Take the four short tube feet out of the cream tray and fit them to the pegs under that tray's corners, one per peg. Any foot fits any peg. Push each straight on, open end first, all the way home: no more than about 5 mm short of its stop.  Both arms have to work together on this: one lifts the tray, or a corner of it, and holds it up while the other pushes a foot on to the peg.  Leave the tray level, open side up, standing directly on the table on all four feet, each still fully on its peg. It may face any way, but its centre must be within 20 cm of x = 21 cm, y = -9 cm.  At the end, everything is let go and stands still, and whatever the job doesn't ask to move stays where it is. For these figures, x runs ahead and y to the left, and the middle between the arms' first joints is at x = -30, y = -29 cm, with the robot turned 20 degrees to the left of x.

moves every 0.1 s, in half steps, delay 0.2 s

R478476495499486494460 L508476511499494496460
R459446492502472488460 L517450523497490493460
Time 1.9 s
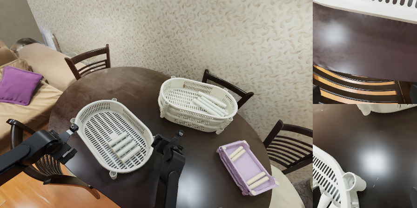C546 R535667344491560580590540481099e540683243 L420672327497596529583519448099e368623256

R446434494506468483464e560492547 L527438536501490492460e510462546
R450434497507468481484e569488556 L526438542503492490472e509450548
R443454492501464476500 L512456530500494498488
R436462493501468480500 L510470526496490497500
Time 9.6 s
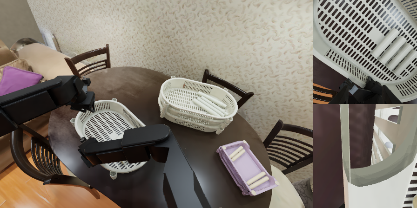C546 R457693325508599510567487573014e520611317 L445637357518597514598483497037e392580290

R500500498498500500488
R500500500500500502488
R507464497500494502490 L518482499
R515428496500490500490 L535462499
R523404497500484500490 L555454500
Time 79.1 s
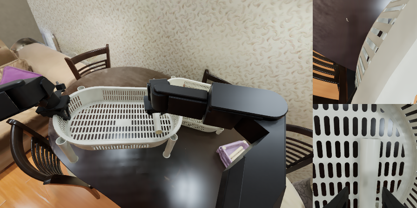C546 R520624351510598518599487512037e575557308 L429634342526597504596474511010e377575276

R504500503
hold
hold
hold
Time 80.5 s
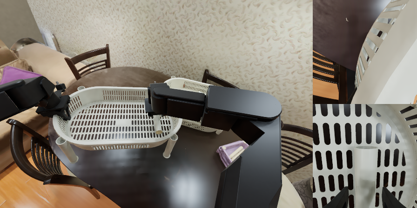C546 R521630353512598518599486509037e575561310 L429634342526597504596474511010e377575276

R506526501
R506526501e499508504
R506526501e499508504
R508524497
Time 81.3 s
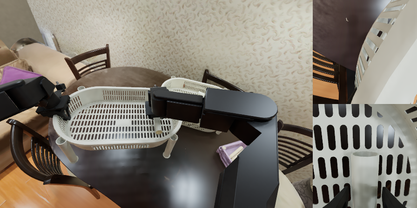C546 R522635354512598518599486509037e574563311 L429634342526597504596474511010e377575276

R503516496
R502510498
R500504498
hold
hold
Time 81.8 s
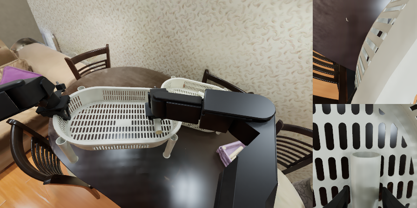C546 R522636353513598517599486509037e574564311 L429634342526597504596474511010e377575276

hold
hold
hold
R500500500500502500463
R500500500500502500463
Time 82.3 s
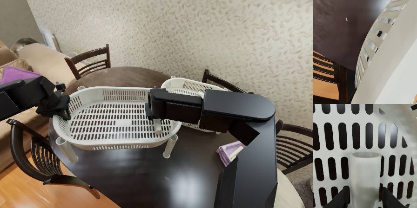C546 R522637353513598517599486509037e574564311 L429634342526597504596474511010e377575276

R498500500500500500474
R498500500500500502474
R500498500500500500474
R500468498505492507490
R500438498510486514490 L500498498500502500490
R506424499512488516490
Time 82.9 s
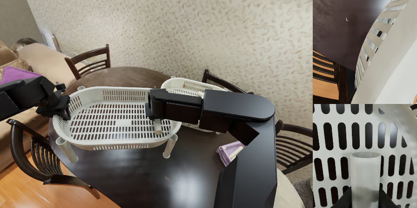C546 R522637353512598517599486510026e575564310 L429634342526597504596474511010e377575276

R511414508518484517490 L500496498500504500490
R513416508520478519490
R516436504514486514490
R523434509514488516490 L498498500500502502490
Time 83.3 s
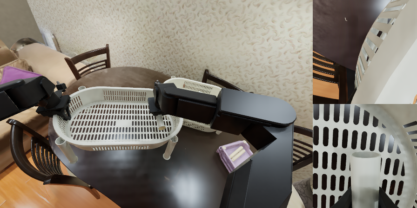C546 R523624353497597525597497524026e585561304 L430633342526596503596473509010e377575276

R519430511518478519490 L498498498500504502490
R527436512516490514490
R538436514514492514490e557512458 L500496498500504500490
R533436511516480516490e561520456 L500496498500506500490
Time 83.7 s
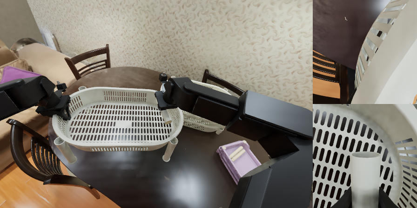C546 R526616355485594531594504533026e595561298 L430633342526597503596474508010e377574276

R536448513514490518490 L498496498
R560470517512496516490 L498496498502504500490
R561470515514486516490 L499496496500504500490
R565472513512492516490 L499496496500504502490
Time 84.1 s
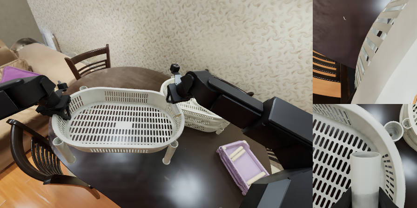C546 R531605356470588538588510547026e606564289 L430632342526596502596474504010e377574276

R574496517512496518490 L499496496500506502490
R565518511514488518490 L501494494500508500490
R570526508508494513490 L501496494500506500490
R563536509510494514490 L499496494500506500490e501484496
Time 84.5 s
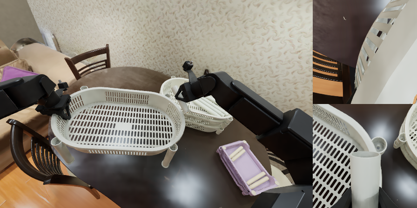C546 R541603358455579541579514559026e615569281 L430631341526597501597474501010e378573276

R542546504516486516490 L499494494500506502490e501482496
R542554500508492511490 L497494495500504502490
R542560502508492513490e519540477 L501498496502504500490
R524562503516484516490e514540486 L501498494500506500490
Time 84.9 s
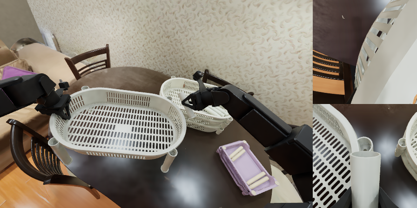C546 R550612358444570544573517567026e621577274 L430630341525597501597475498010e378571276

R524556501507492511490 L501498492
R524548503508492511490 L501498494
R509548505520482517490 L501498494500504500490
R512580502514482514490 L501498494
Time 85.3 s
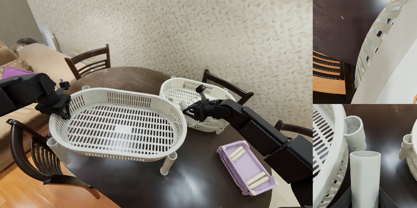C546 R550620358433560543563516576026e623582272 L431630341526597500597474495010e378571276

R507578505512482514490 L501496494500504500490e501486496
R495566505514480516490 L501496494500506500490e503486496
R480560509512480514490 L501496494
R482540510507488507490 L501502494
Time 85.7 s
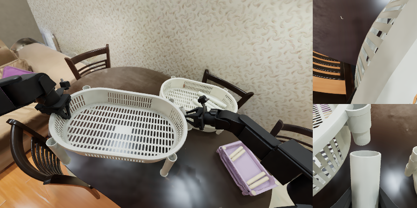C546 R551632357418542538546510588026e622588275 L431629340526597500596474493010e378570275

R484522512509488509490 L499502494
R483514508512484512490 L501502494500504502490
R480524511509488509490 L501500496
R482518510507492505490 L503500496
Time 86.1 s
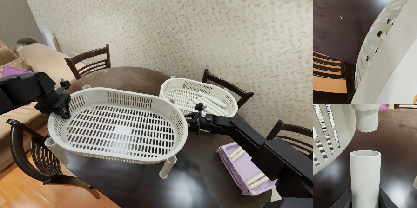C546 R548639357411534531535506594026e619592280 L431629340525597500596475492010e378569275

R483504508505494505490 L503498496
R481500505505492507490 L503498496
R475500505507492507490e488522514 L503498496
R475502507505492505490e488522514
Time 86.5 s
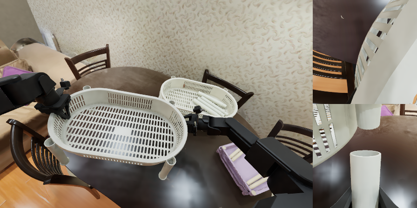C546 R546641357408529527529503596026e617595283 L431629340525597500596475491010e378569275

R475500505505492507490 L500498498500502500490
R481498507505494505490
R487500504
R491500505
